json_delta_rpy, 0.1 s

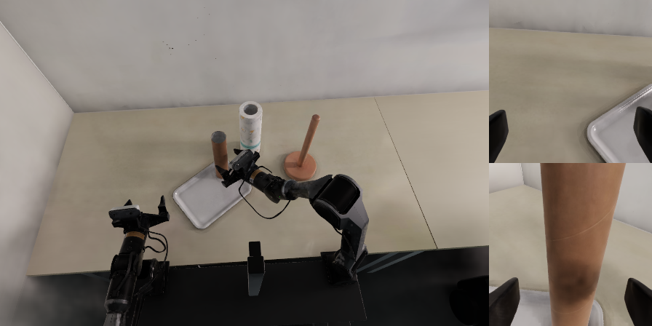R 354 41 151, 69 66 -30, 69 -73 0, 85. L 200 299 179, 92 2 -39, 4 -100 6, 100. Camera -148 -4 1003, 50 -1 -87, -6 -100 -2

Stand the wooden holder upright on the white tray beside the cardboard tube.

{"right": {"position": {"x": -4.0, "y": -17.1, "z": -0.3}, "rotation": {"roll": -0.1, "pitch": 0.3, "yaw": -1.2}, "grip": 0.86}}
